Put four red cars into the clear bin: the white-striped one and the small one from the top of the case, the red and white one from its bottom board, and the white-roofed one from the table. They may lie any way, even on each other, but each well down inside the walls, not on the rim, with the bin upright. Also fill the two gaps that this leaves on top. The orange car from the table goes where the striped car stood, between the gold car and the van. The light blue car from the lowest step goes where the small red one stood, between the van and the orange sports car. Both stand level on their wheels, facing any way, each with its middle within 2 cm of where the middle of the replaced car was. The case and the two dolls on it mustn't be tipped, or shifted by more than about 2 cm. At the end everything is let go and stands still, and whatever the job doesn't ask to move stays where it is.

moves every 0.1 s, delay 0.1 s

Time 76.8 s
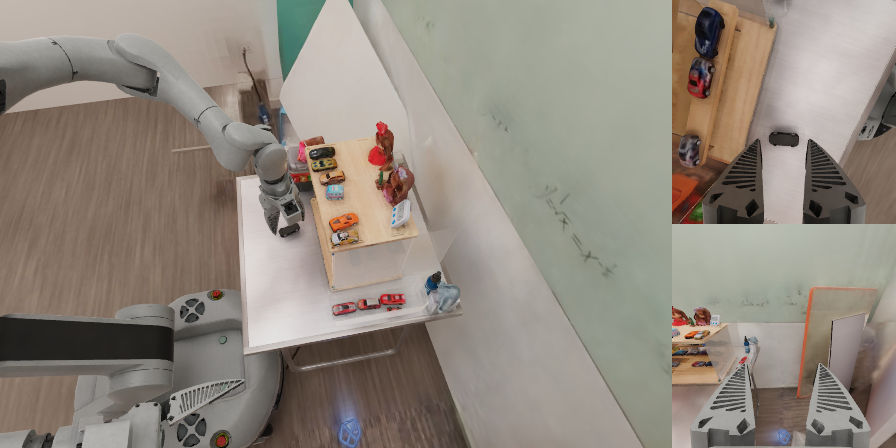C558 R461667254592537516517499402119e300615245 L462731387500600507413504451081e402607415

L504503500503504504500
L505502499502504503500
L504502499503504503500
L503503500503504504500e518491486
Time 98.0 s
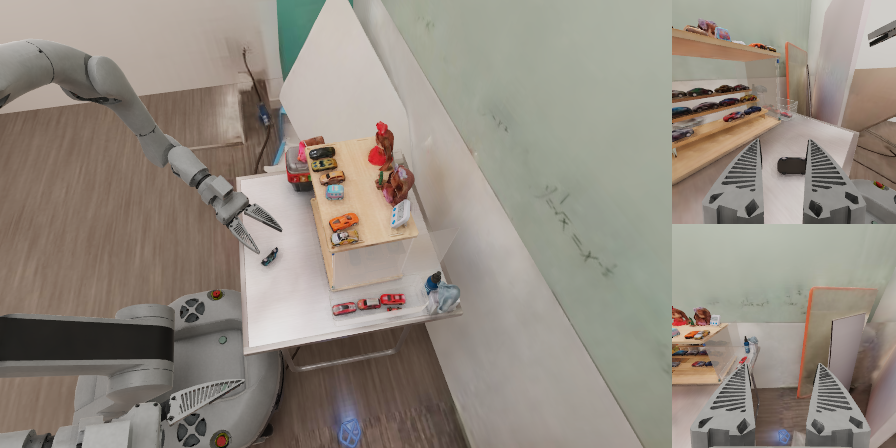C558 R461667254592537516517499402119e300615245 L451726371575530441438500422081e373626420

hold
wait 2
L500496498505500506500
L501492497510500512500
L511483505513499513500
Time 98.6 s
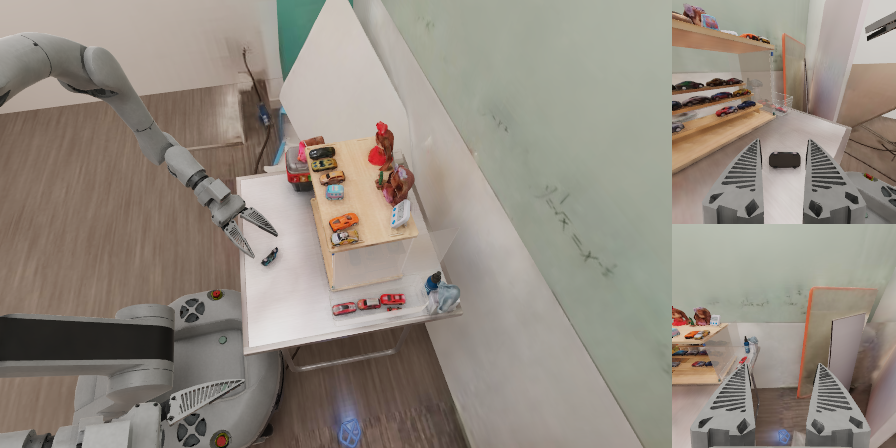C558 R461667254592537516517499402119e300615245 L448727367570541441436498423081e371617424

L512482506513499513500
L510485504513499513500
L508488502513500513500
L508491501513500514500
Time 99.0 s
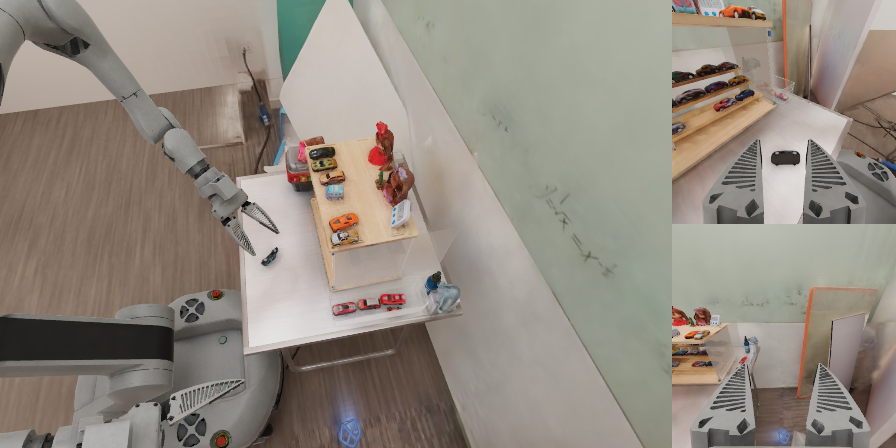C558 R461667254592537516517499402119e300615245 L446725367558564450437498423081e365595432

L519485502515500513500e510465502
L524481501515501513500e519469500
L518484498514502512500
L510492497513502513500
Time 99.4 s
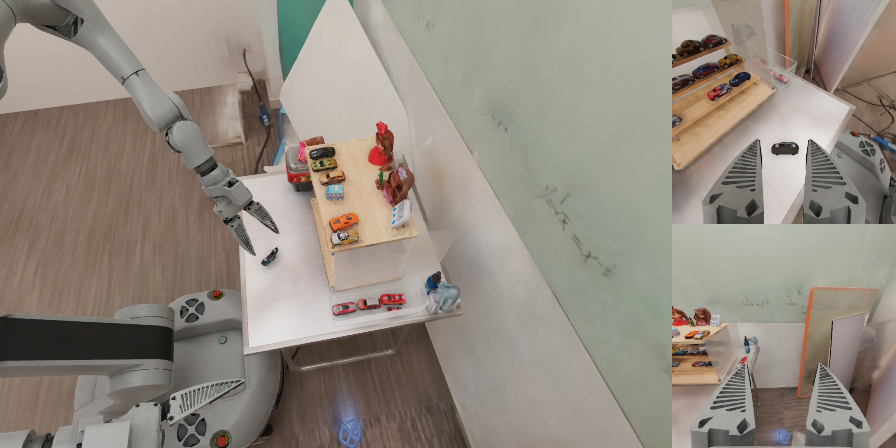C558 R461667254592537516517499402119e300615245 L450723368543583464437499422081e372584431

L505496495513502514500
L504498495514502514500
L502500495514503514500
L502501497513503515500
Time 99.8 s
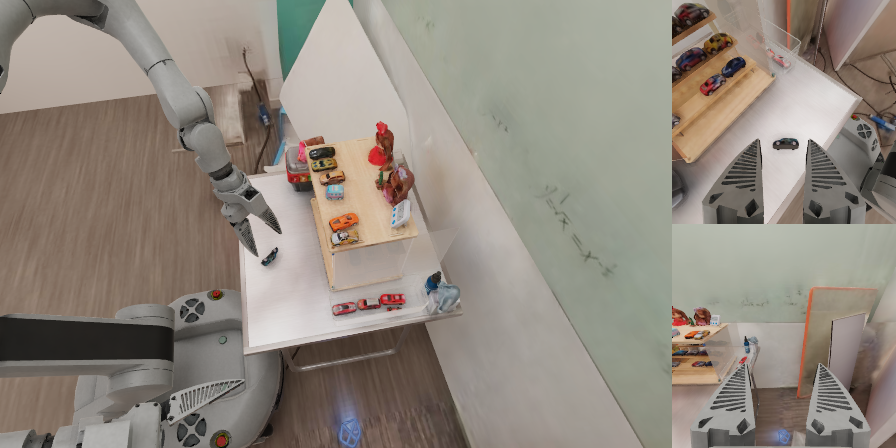C558 R461667254592537516517499402119e300615245 L450722366524595480437499422081e392578424

L503501497513502515500
L505502497514502514500
L503503497513503514500
L502504496513503515500
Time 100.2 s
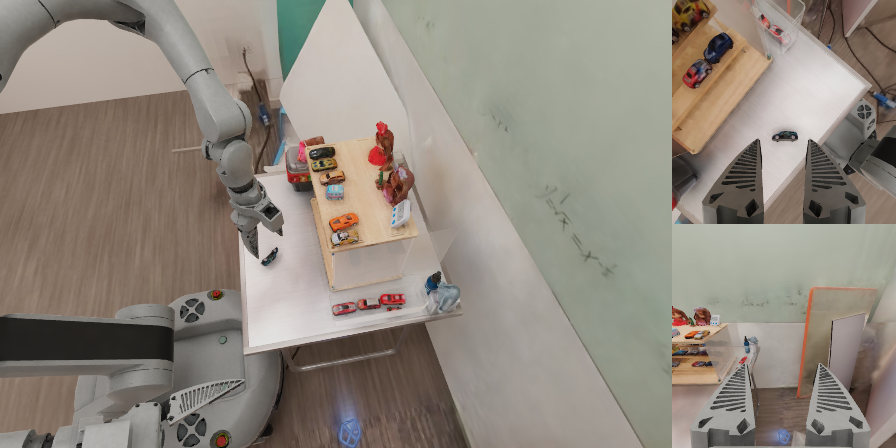C558 R461667254592537516517499402119e300615245 L451723366503600497436499423081e414575407

L503504496513502515500
L503509494512502514500
L502512495511502513500
L500509494507501508500
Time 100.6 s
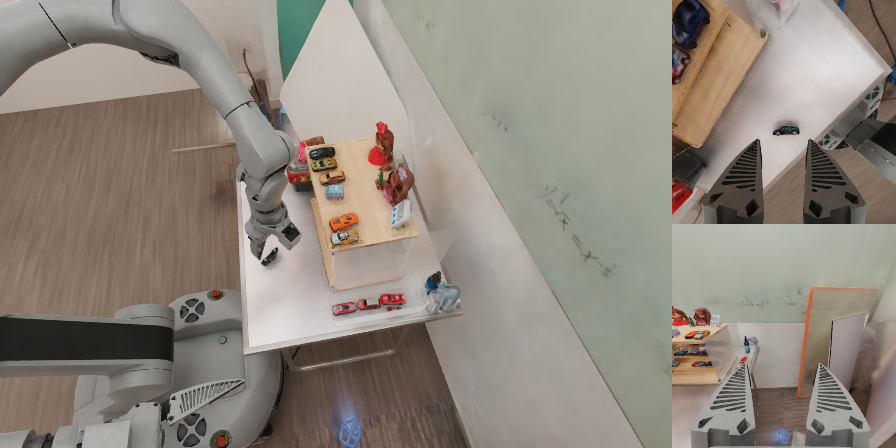C558 R461667254592537516517499402119e300615245 L451726365482597514435499424081e428578385

L500508496504501504500e509504464
L499508498502500503500e506501471
L507505494
L506505495501500500500
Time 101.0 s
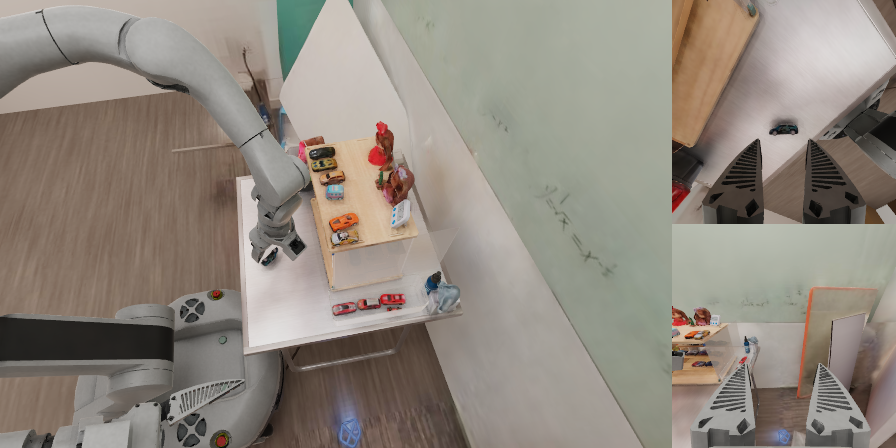C558 R461667254592537516517499402119e300615245 L450728365477596518435499424081e431582371

L503507498e502504480
L501507500502501501500e502503479
L506504495501501500500
L504503497
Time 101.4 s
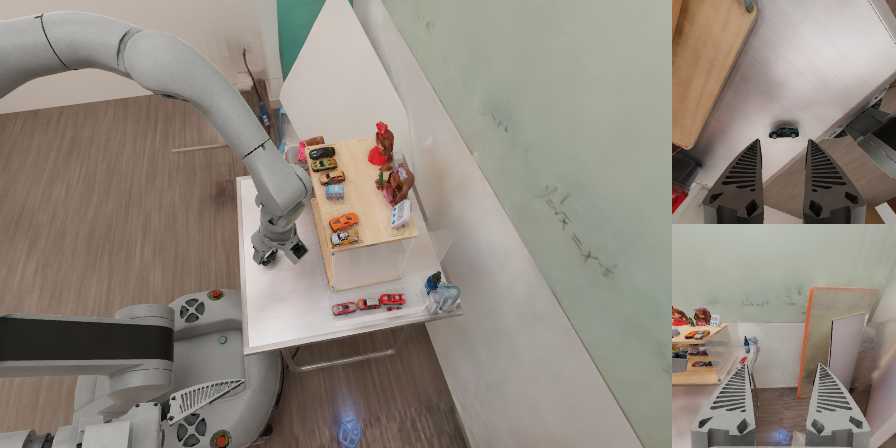C558 R461667254592537516517499402119e300615245 L451731364476595520435499424081e432583366

L500502501
Le500500492
Le500499492
L505500496
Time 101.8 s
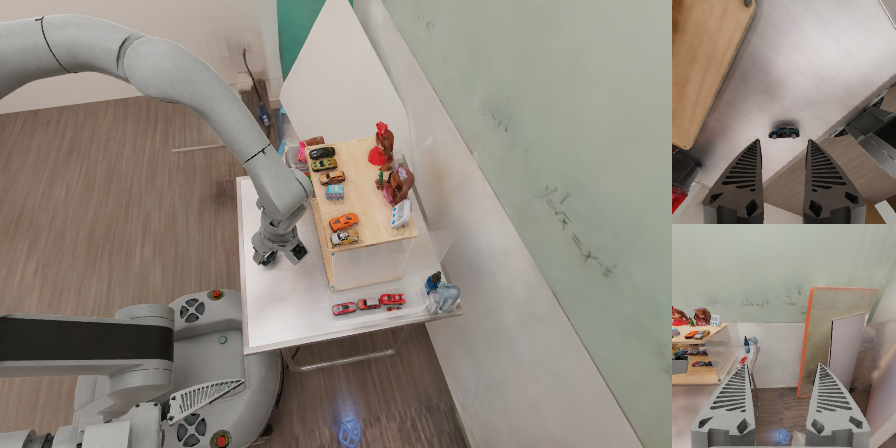C558 R461667254592537516517499402119e300615245 L450731365475595521435500424081e432584364

L504500496
L503500498
hold
hold
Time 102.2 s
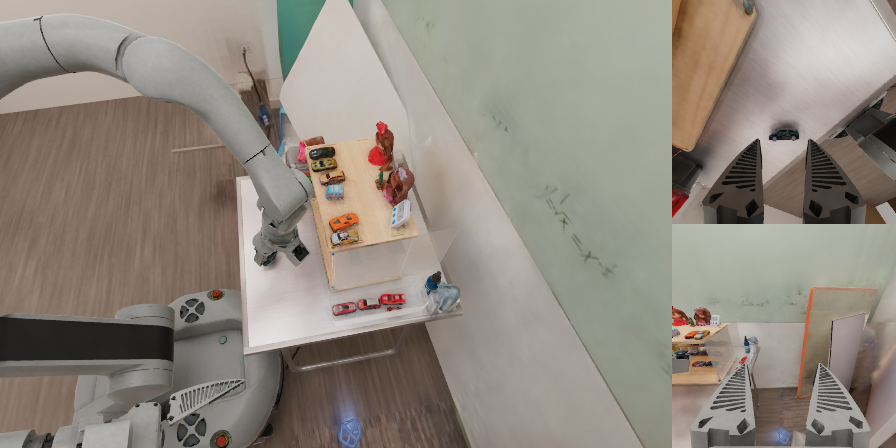C558 R461667254592537516517499402119e300615245 L451731364476595520435500424081e432583363

hold
hold
hold
L498511502500498501500
L496521503500497501500
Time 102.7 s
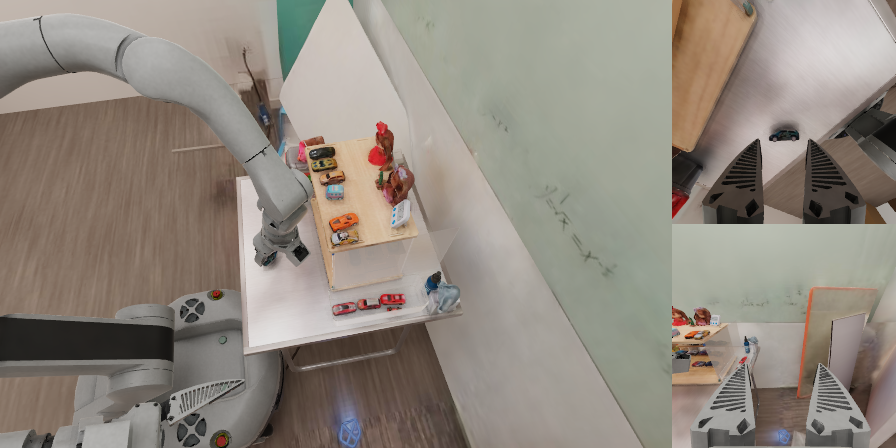C558 R461667254592537516517499402119e300615245 L451732364476595520436499423081e432585362

L493527505
L492528505
L495518503
L497507501
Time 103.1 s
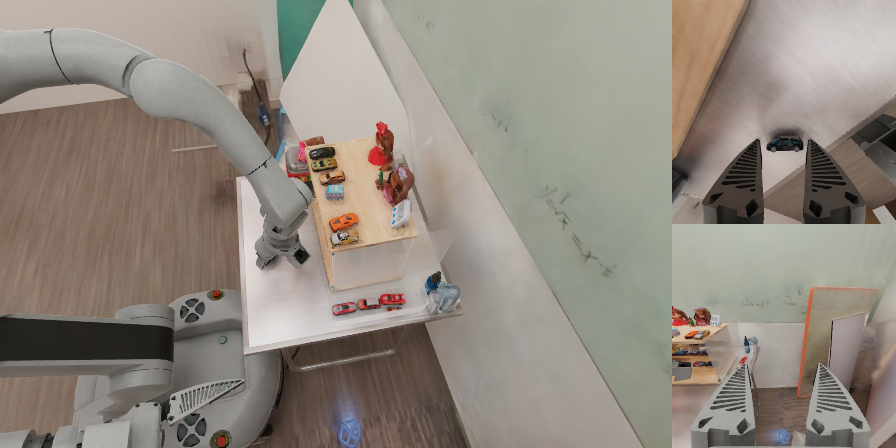C558 R461667254592537516517499402119e300615245 L449742366475595519437499422081e432591361

L499501500500500500467
L500500501500500500467
L500500501500500500484
L499501501500500500484
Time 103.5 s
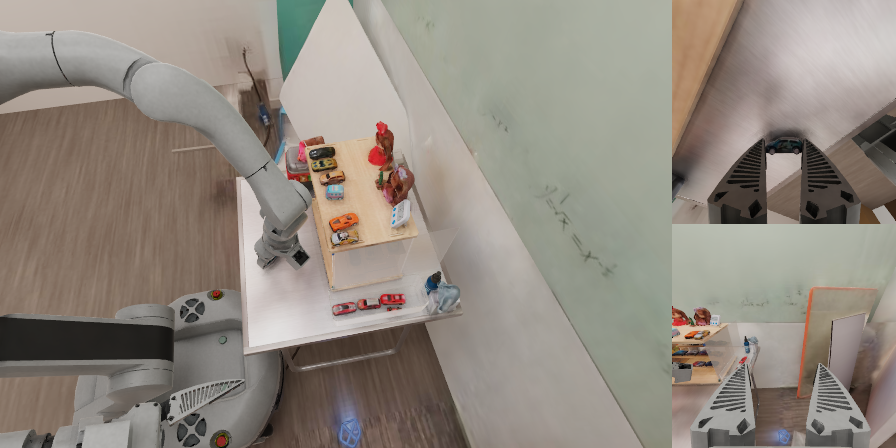C558 R461667254592537516517499402119e300615245 L449742366475595519437499422065e432591361

L500501501500500500484
L500492500
L500484500
L502472501
L504463503
L503474503e501476501
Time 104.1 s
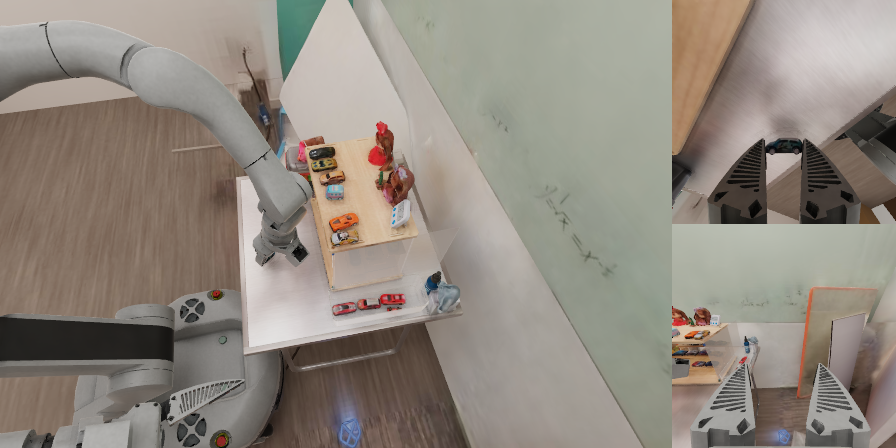C558 R461667254592537516517499402119e300615245 L450733366475595519437499422065e432586363

L502489502e500488497
L502498499
L500499498
hold
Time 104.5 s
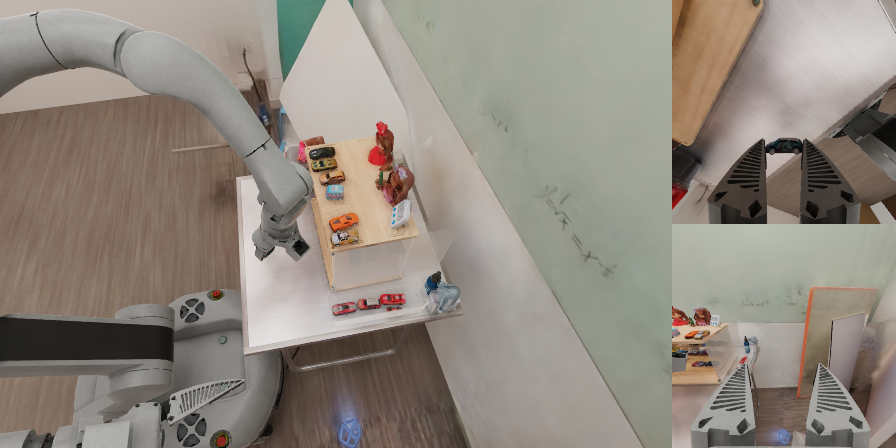C558 R461667254592537516517499402119e300615245 L450730367475595520437499422065e432580366

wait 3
L501500498494501494490
L503500497488502488490
L503498498486501486490
L504498499486501485490
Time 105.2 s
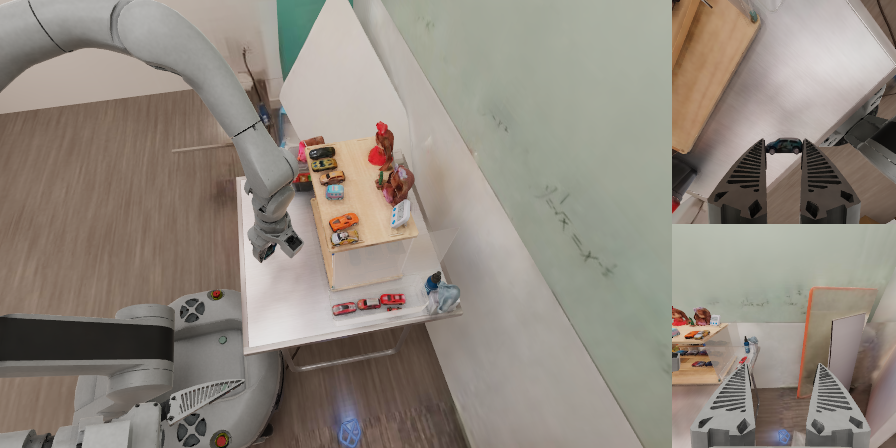C558 R461667254592537516517499402119e300615245 L451731365488599508435498424065e428574380

L503498499485501486490
L502498497485501486490
L502498497485501486490
L502498496485501486490e461508552
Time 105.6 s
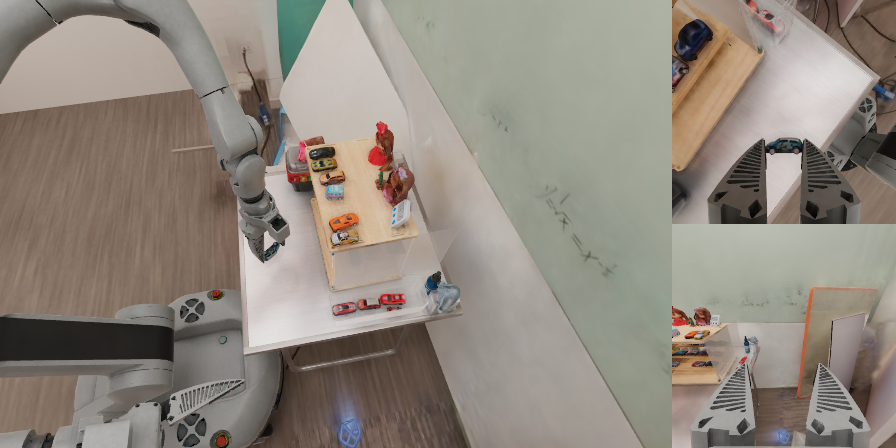C558 R461667254592537516517499402119e300615245 L452731364508599488431497428065e418571402

L502498496485500486490e459513548
L499500497485500487490
L499500496484501487490
L501499496484501487490
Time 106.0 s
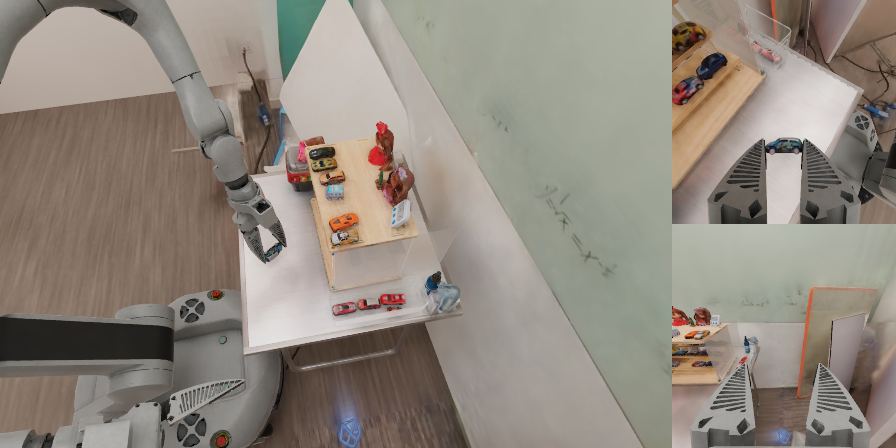C558 R461667254592537516517499402119e300615245 L454730362527591467428496431065e403576418

L500500498485500487490
L500501500486500487490e466532519
L498503500486501487490e472536513
L496505501486501487490
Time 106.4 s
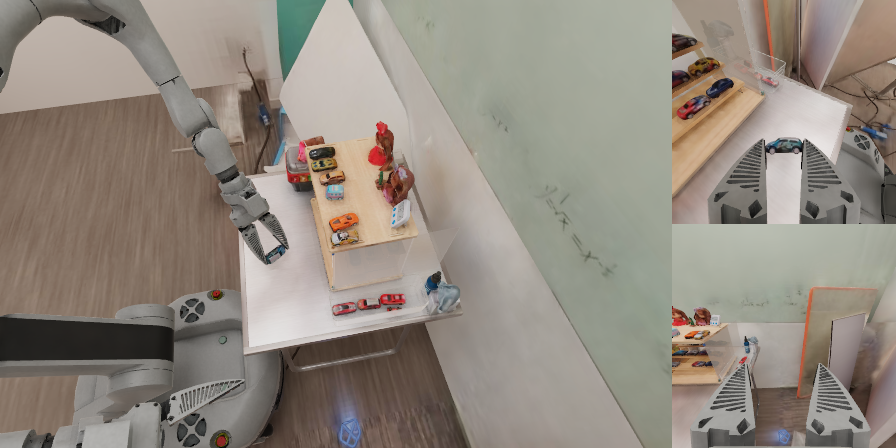C558 R461667254592537516517499402119e300615245 L457728361543574449426497433065e392588425

L494507500486502487490
L493507498486502488490
L490509496486503488490
L490510496486503488490
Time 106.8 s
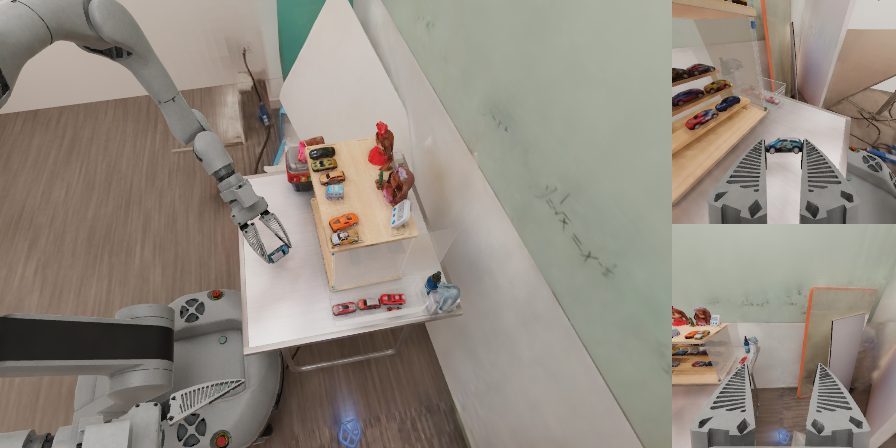C558 R461667254592537516517499402119e300615245 L459727361555552435424499435065e389607421

L488516494486503488490
L487519492487504489490
L481527490492504495490
L479533489498503500490
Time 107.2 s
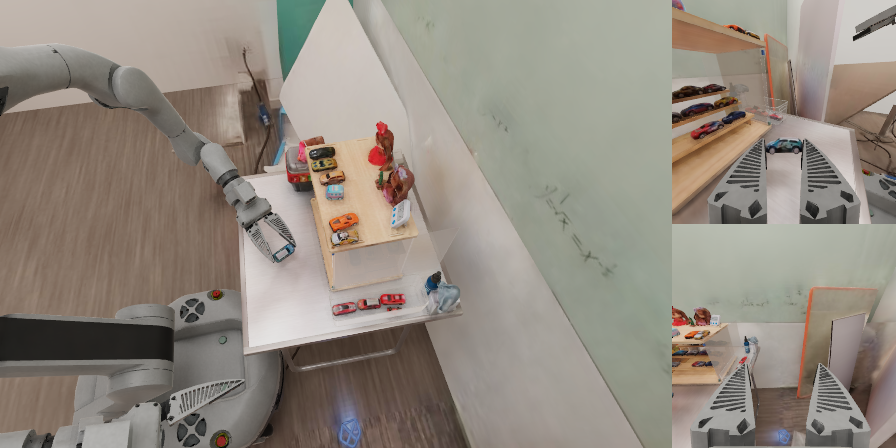C558 R461667254592537516517499402119e300615245 L460730361560531426422501437064e388632408

L487529492
L492525495e489533463
L492518495
L487516494500500503490
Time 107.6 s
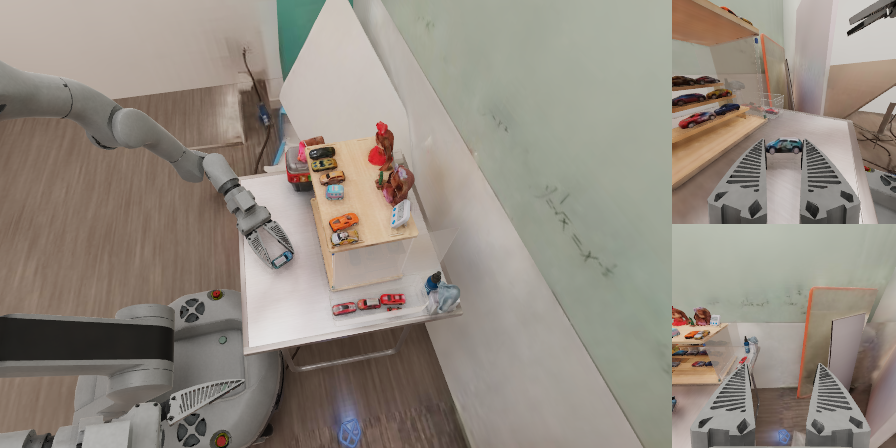C558 R461667254592537516517499402119e300615245 L458738360559531426422501438064e384645397

L495506497500500502525
L499502500500500501525
L498502500500501501518
L498502500
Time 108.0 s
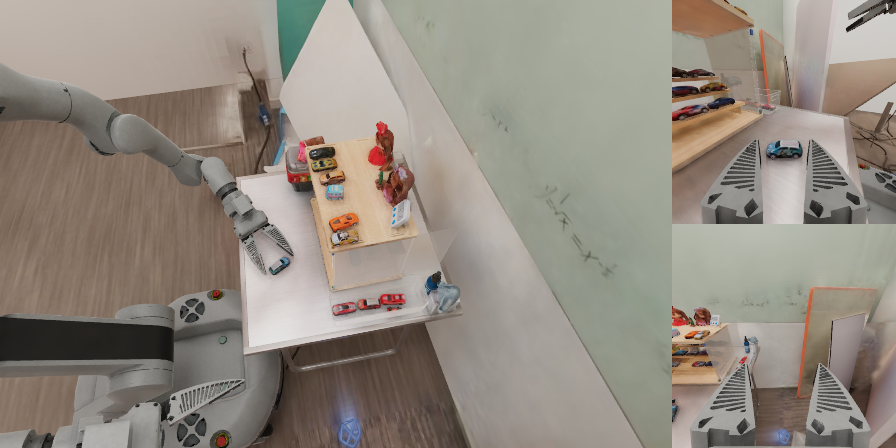C558 R461667254592537516517499402119e300615245 L457739359559531426422501438087e384647395

L498503499
L499502499
hold
L499487501e501475534
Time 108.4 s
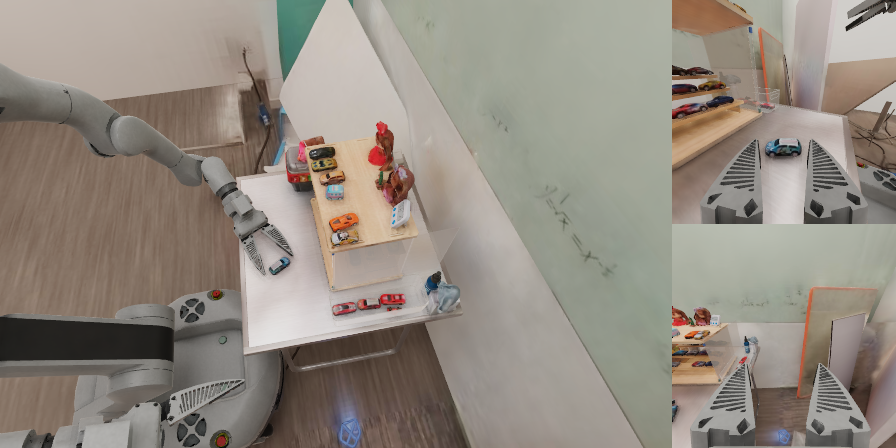C558 R461667254592537516517499402119e300615245 L456740359559532425421500438087e384644398

L497474502e502457554
L500462510e501451555
L504460512
L503477508
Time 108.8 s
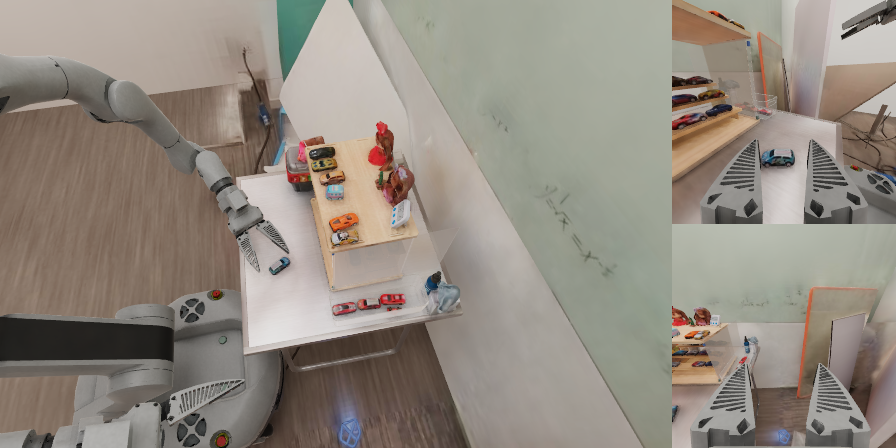C558 R461667254592537516517499402119e300615245 L454729358558532425421499439087e384633410

L504491505
hold
hold
hold
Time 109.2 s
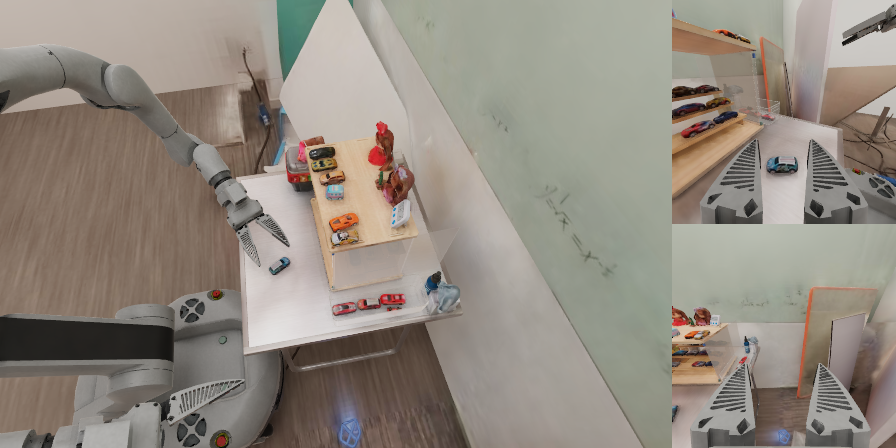C558 R461667254592537516517499402119e300615245 L455727360559531426422500438087e383628415

L498499499500493501461
L497497498500485502461
L498493499500481502480
L499492500500481502504
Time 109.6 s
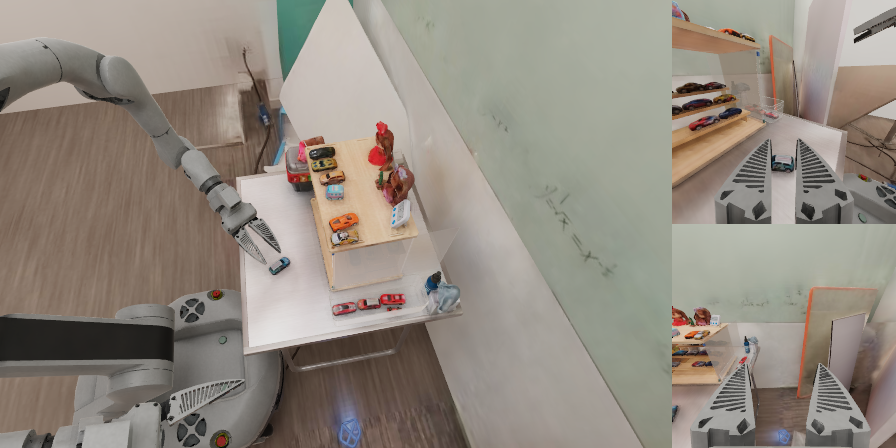C558 R461667254592537516517499402119e300615245 L454726359570533437433499426046e380625418

L497494499500481502500
L496495498500481503500e482494509
L494497497500481503500e483499505
L493499497500481503500
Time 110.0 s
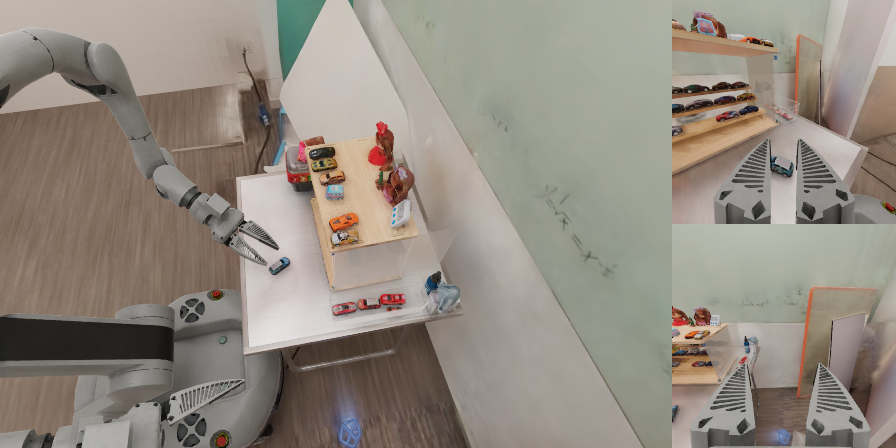C558 R461667254592537516517499402119e300615245 L453724359584535458456498410046e375622422

L493500495499482503500
L495499494499482503500
L495500493499482503500
L494501492499483503500
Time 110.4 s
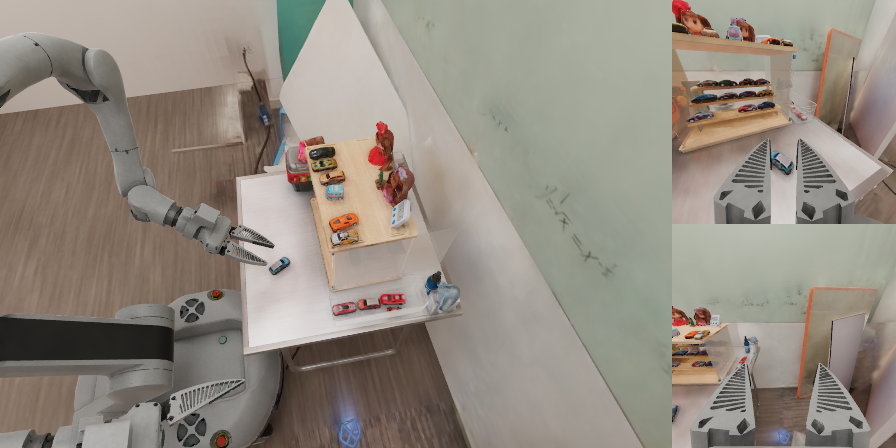C558 R461667254592537516517499402119e300615245 L452724359591539482482497402046e371626420

L494502491499483503500e490524486
L495502490500482502500e464529487
L486509490499482504500
L475519490499482507500
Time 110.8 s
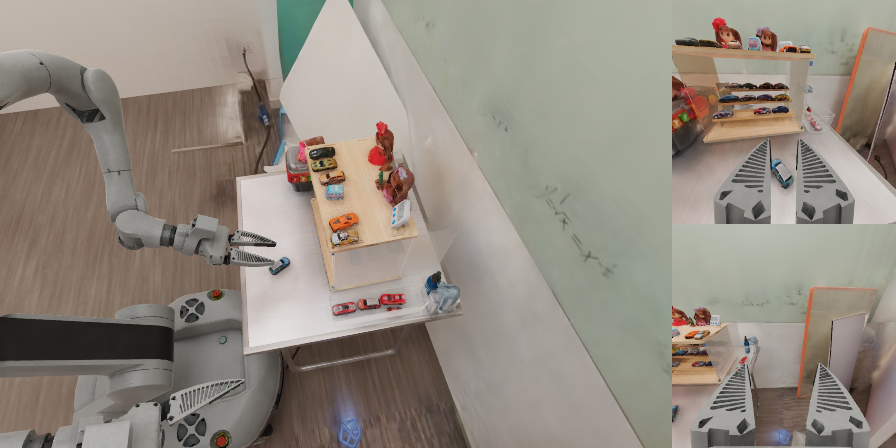C558 R461667254592537516517499402119e300615245 L456720358593537505507497400046e362636413

L473522490499481508500e415543456
L473523489498479508500e417544440
L472525489498479508500e426541427
L473526486497480508500
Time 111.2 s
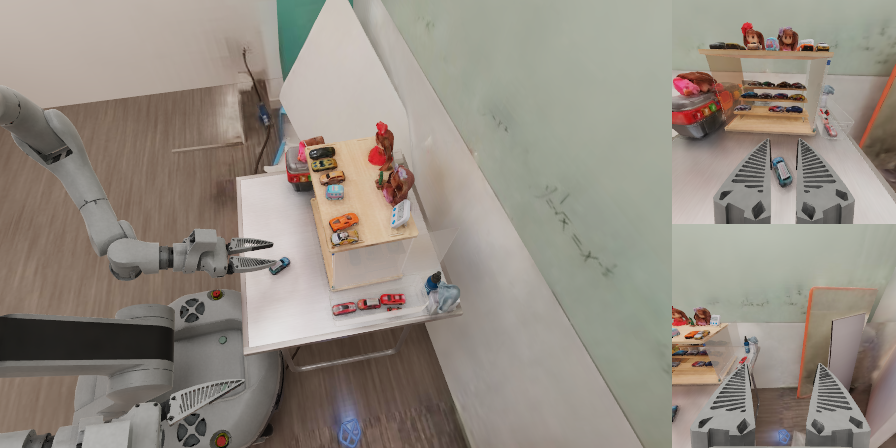C558 R461667254592537516517499402119e300615245 L452723358586541530533499406046e339650396

L484519487497481506500
L492515491498481504500e477517417
L494515493498486503500e486510435
L494516491497492503500
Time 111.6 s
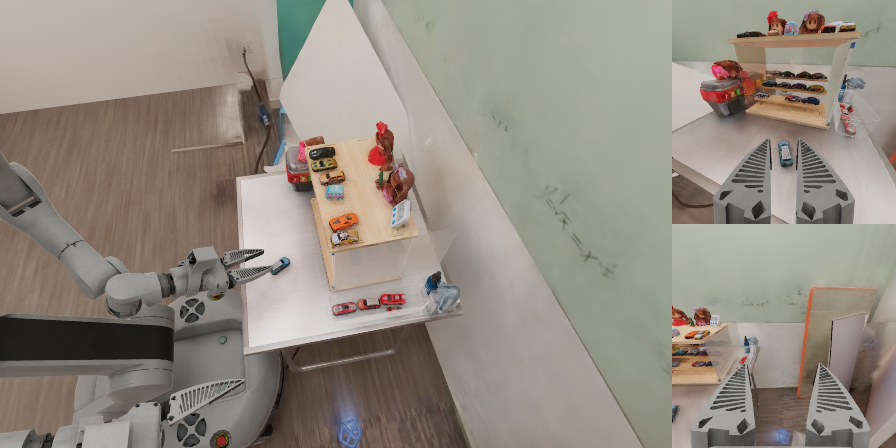C558 R461667254592537516517499402119e300615245 L449728355575545548554499416046e327658370

L498511497498495502500
L500507501499495501500e497500475
L501505502500495500500e494499471
L497509496499496501500
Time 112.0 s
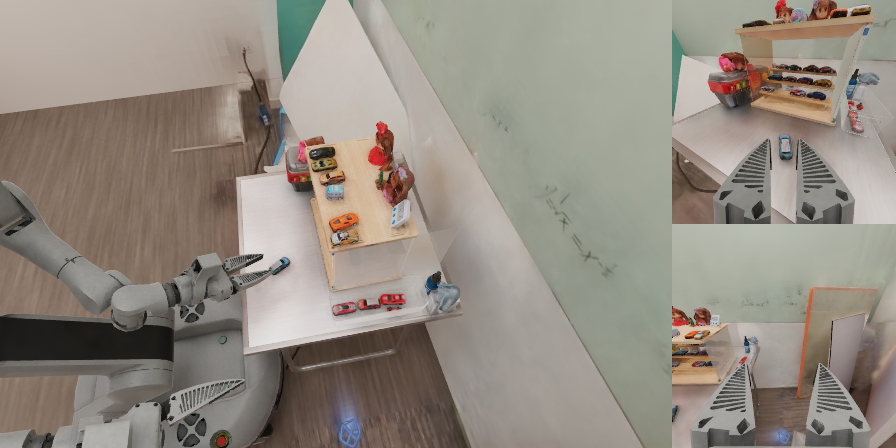C558 R461667254592537516517499402119e300615245 L449731355571547553559500420046e326659359

L498508498499496500500
L500503501e498498485
L501500502e496498489
L498502498
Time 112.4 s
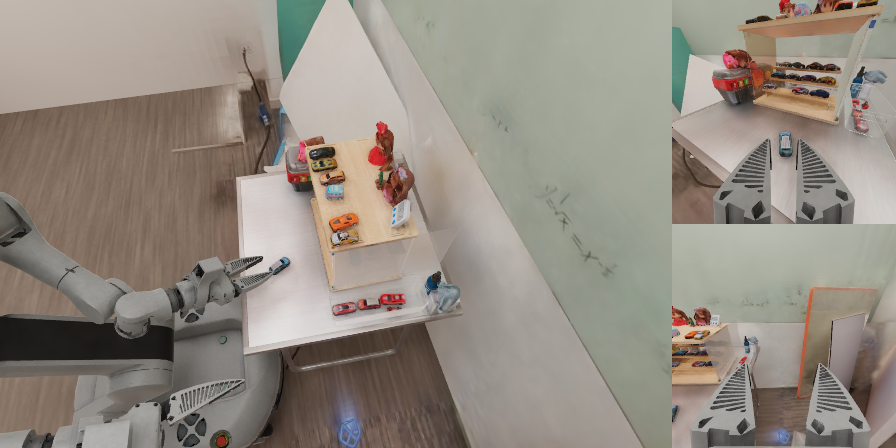C558 R461667254592537516517499402119e300615245 L449732355569547555562500422046e326659354

L499502500
hold
hold
hold
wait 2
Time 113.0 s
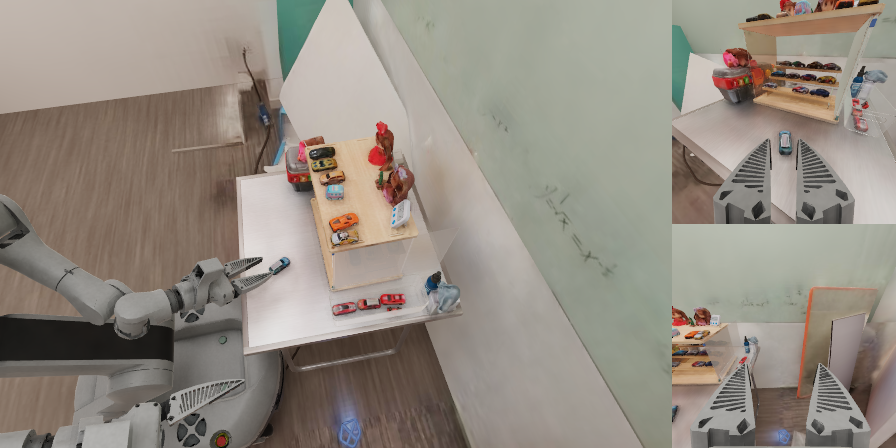C558 R461667254592537516517499402119e300615245 L449733355569547555562500422046e327659352

L506508503500499500500
L512516506500498500500
L516517509e514502485
L517516511e511501485
L509510502
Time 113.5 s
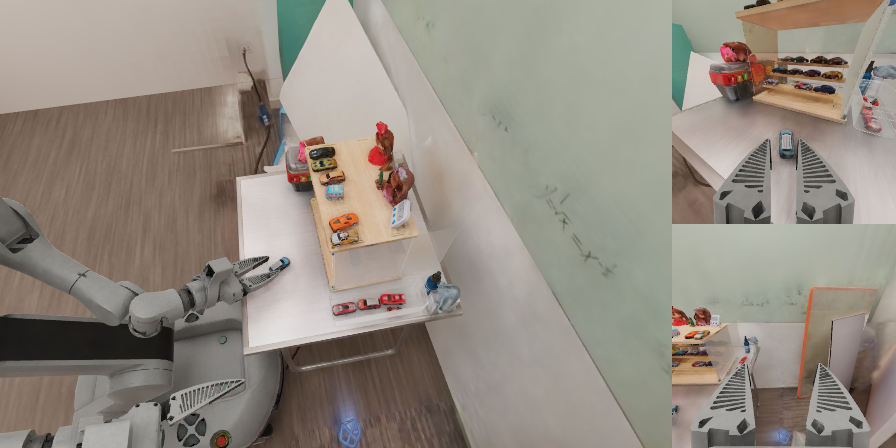C558 R461667254592537516517499402119e300615245 L453740359568547556564500423046e330660350

L504502499
L502498500500500500466
L502498500500500500466
L502499500500500500484
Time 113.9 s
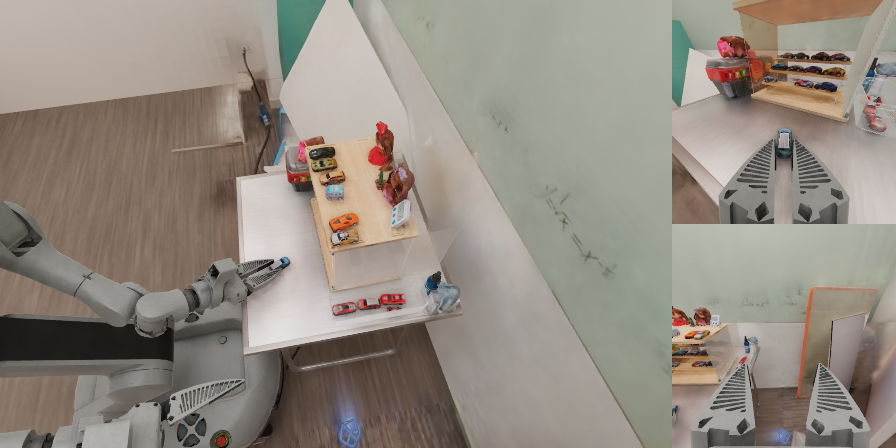C558 R461667254592537516517499402119e300615245 L454740359568547556564499423027e331660348

L501501500500500500487
L500501500500500500487
L500500500500500500487
L500491500
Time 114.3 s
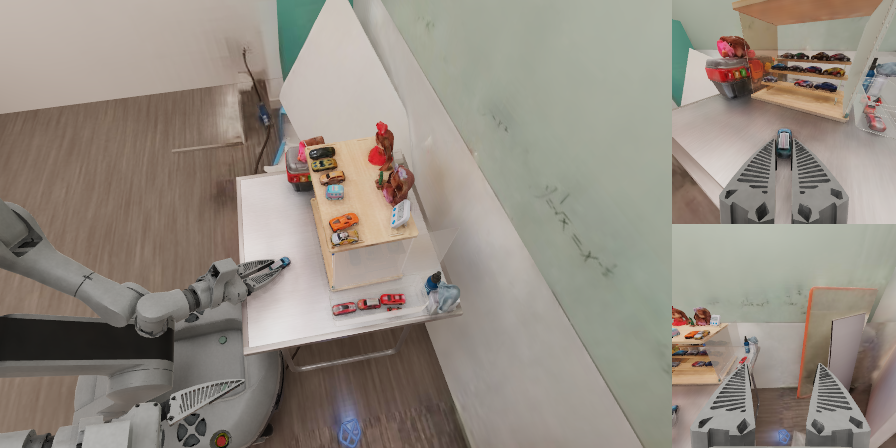C558 R461667254592537516517499402119e300615245 L454740358568547556564500423027e331660348

L500483500
L501473500
Re500500500 L500482499e489496495
L501478500e488495492
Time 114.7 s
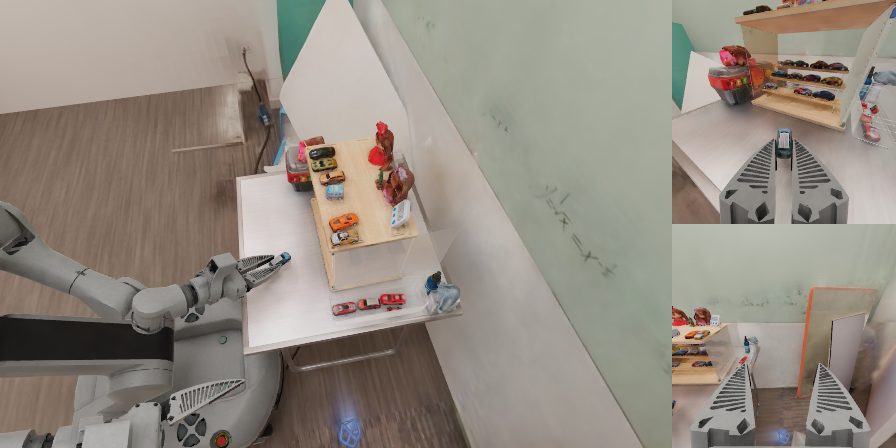C558 R461667254592537516517499402119e300615245 L455732359568547556564499423027e328659347

L500486499
L499494499
L499501499
hold
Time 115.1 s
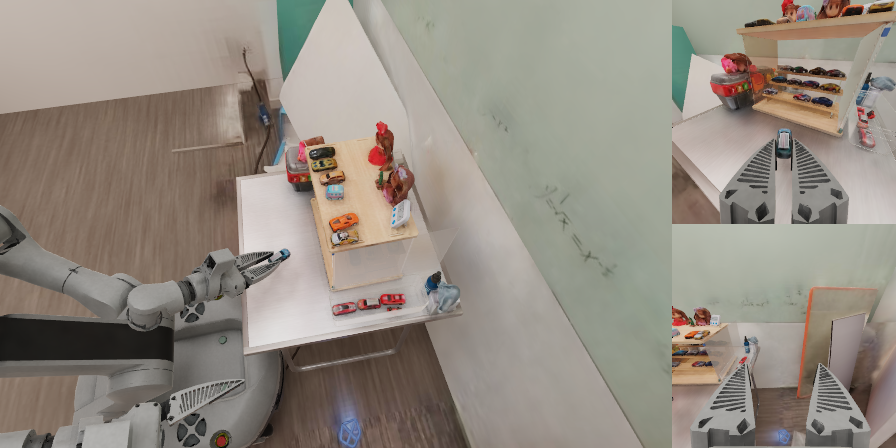C558 R461667254592537516517499402119e300615245 L455729359568547556564499423027e325658346

hold
L506478501500504500490
L513457503500507500490
L514447504500509500490
L514447504500509501490e483493501
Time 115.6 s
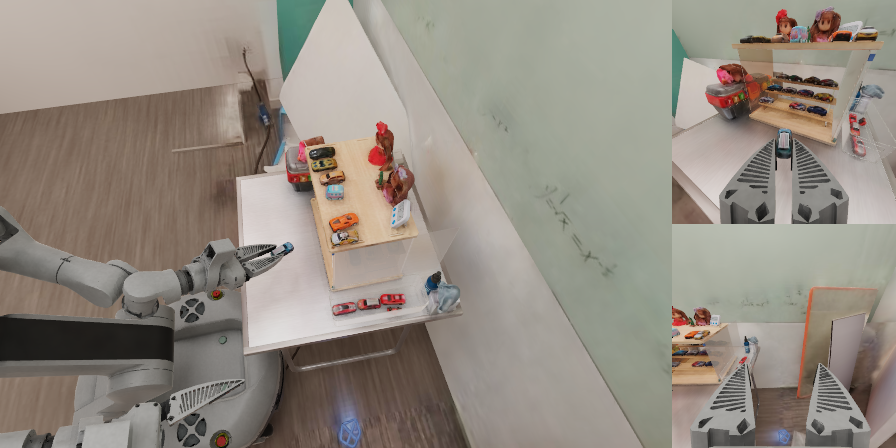C558 R461667254592537516517499402119e300615245 L460715360572547551558499418027e321657348

L514446504500509500490e488495500
L513448505500509500490
L514447506501509500490
L515446506501509500490
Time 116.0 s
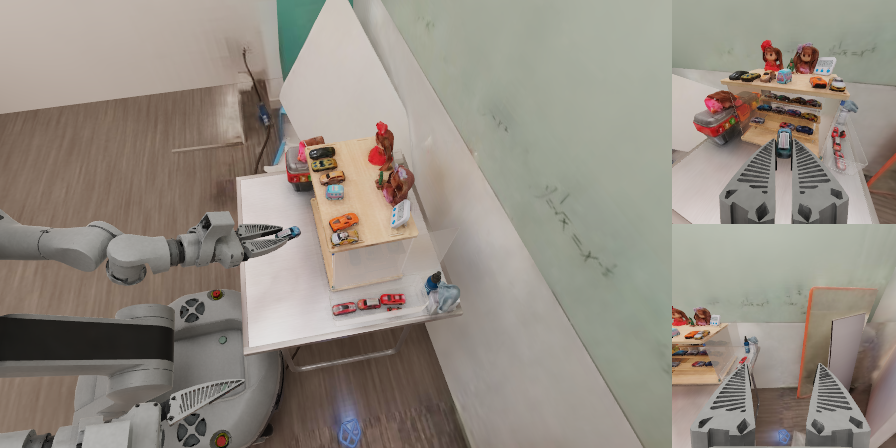C558 R461667254592537516517499402119e300615245 L466694361578548540546499411027e319656350

L518445507500509500490
L520445507500509500490
L532453507500510499490
L542460509500510499490
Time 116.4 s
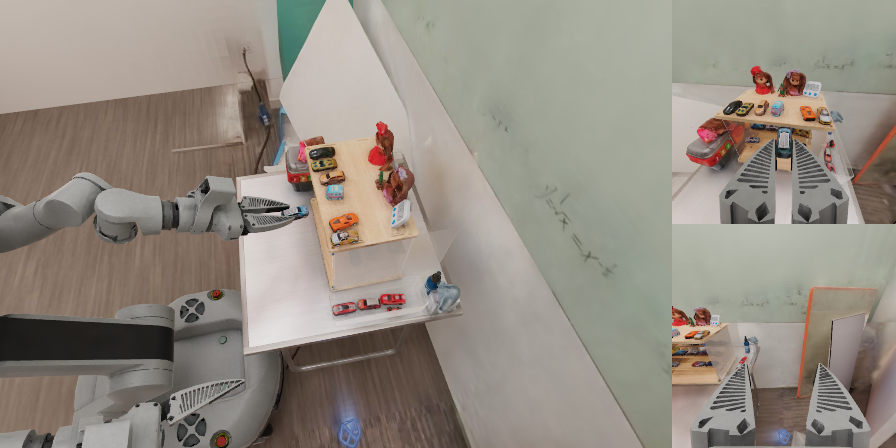C558 R461667254592537516517499402119e300615245 L474675364582549530534500406027e330660354

L543473509500508499490
L541482507500507498490
L539491506500507499490
L524494504500504499490
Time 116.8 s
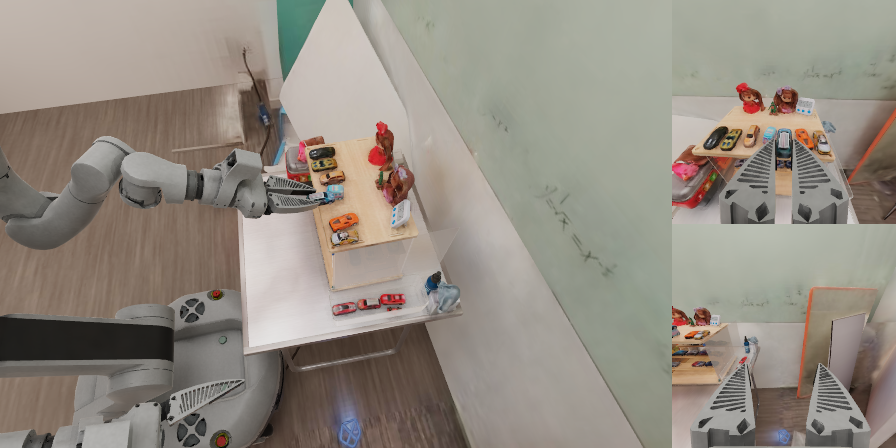C558 R461667254592537516517499402119e300615245 L490668368585548521524500403027e346663359

L515510502500502499490
L512528501500502500490
L509526501
L504517500
